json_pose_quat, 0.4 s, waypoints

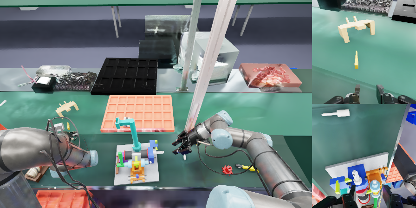R 378 -66 160, -16 70 -70, -98 -2 20, 50. L 494 591 62, 64 27 -72, 37 -93 -1, 32. Camera -59 10 974, 68 4 -73, 5 -100 0
{"right": {"position": [0.378, -0.066, 0.160], "rotation": [0.196, -0.629, 0.674, 0.335], "gripper": 0.050}, "left": {"position": [0.494, 0.591, 0.062], "rotation": [0.077, -0.910, -0.174, -0.368], "gripper": 0.032}}

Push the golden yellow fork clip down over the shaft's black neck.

{"right": {"position": [0.388, -0.077, 0.163], "rotation": [0.216, -0.708, 0.589, 0.323]}, "left": {"position": [0.529, 0.635, 0.041], "rotation": [0.078, -0.902, -0.183, -0.383]}}
